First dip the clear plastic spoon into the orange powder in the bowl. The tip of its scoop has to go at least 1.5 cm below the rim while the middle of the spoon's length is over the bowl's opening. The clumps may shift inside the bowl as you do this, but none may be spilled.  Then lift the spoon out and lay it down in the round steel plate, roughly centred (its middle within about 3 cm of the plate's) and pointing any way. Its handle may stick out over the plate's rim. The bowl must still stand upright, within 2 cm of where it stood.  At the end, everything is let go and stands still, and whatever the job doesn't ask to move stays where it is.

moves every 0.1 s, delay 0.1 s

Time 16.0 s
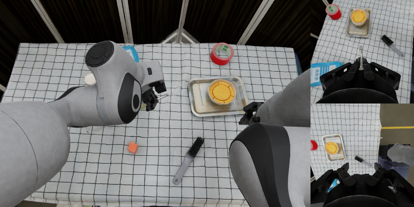C569 R559630274502600499496499400085e552545157 L502664319536593508520501402008e440543225

L552491511501514490492
L544491508500511491492
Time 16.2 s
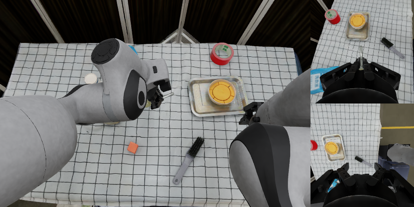C569 R559630274502600499496499400085e552545157 L507664320539592507516501401008e441544228

L546491508500511491492
L548491509499512490492
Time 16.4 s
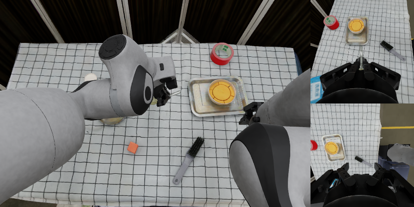C569 R559630274502600499496499400085e552545157 L513664322542591506511501401008e441546231

L554489510499514489492
L545489507499511491492
